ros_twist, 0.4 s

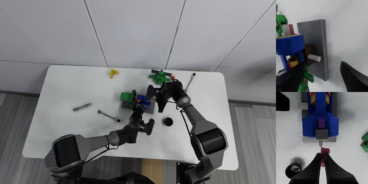R 359 -137 116, 8 17 -98, 99 -13 6, 7. L 277 -27 83, 57 -9 -81, -79 20 -58, 70. Camera 58 -45 958, 38 3 -92, 5 -100 -1

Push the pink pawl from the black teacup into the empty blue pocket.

right_twist: {linear: {x: 0.000, y: 0.000, z: 0.000}, angular: {x: 0.00, y: -0.01, z: 0.00}}
right_gripper: {position: 0.000}
left_twist: {linear: {x: 0.000, y: -0.001, z: 0.002}, angular: {x: -0.01, y: 0.00, z: -0.01}}
left_gripper: {position: 0.070}
